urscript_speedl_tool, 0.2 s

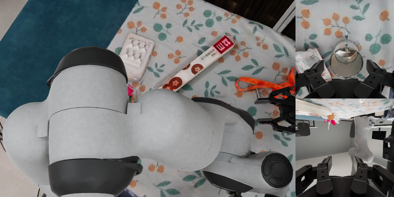R 327 922 223, -100 0 -3, 3 0 -100, 45. L 260 1006 45, 0 100 1, -35 1 -94, 85. Camera 1091, 0 96 27, 100 0 0

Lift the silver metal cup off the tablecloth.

speedl(in_tool([0.000, 0.000, 0.000, 0.00, 0.00, 0.00]), a=5) # right
rq_move(120) # right
speedl(in_tool([0.000, -0.001, 0.029, 0.00, 0.00, 0.00]), a=5) # left
rq_move(0) # left
